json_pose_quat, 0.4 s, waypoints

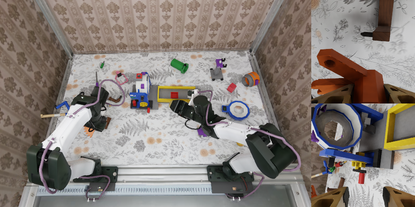R 293 -60 122, 59 70 -40, 11 -57 -82, 34. L 196 303 112, 8 24 -97, -26 -93 -25, 26. Camera -158 1 948, 49 3 -87, 0 -100 -3
{"right": {"position": [0.293, -0.060, 0.122], "rotation": [0.456, -0.832, 0.097, -0.302], "gripper": 0.034}, "left": {"position": [0.196, 0.303, 0.112], "rotation": [0.125, -0.983, 0.133, -0.023], "gripper": 0.026}}

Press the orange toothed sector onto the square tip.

{"right": {"position": [0.273, -0.135, 0.130], "rotation": [0.324, -0.881, 0.092, -0.332], "gripper": 0.035}, "left": {"position": [0.211, 0.260, 0.149], "rotation": [0.150, -0.969, 0.068, -0.184], "gripper": 0.000}}
